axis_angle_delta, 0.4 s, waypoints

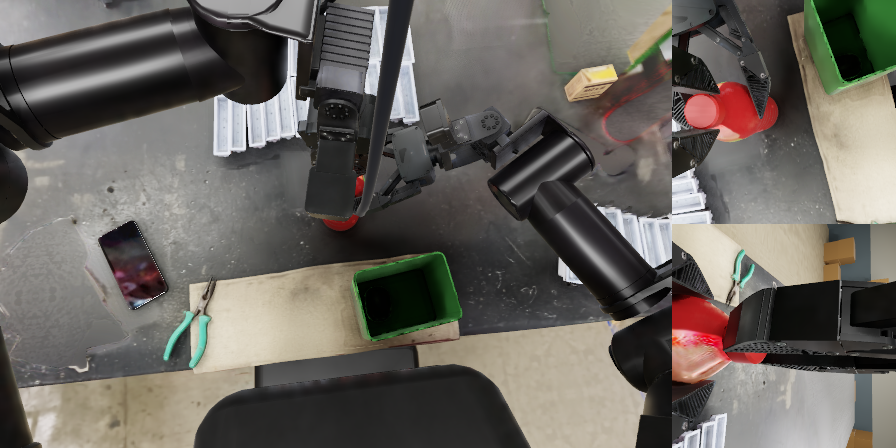R 394 3 189, -16 93 -34, 98 18 0, 72. L 397 -11 261, 1 -1 -100, 15 99 -1, 32. Camera 162 3 855, 24 -1 -97, -2 -100 0

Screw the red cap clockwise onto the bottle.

right position: 0.0 0.1 0.0; rotation: -0.70 0.09 -0.71 0.1; gripper: 3.1
left position: 0.0 0.0 -0.2; rotation: 0.02 0.00 -1.00 33.6; gripper: 0.0
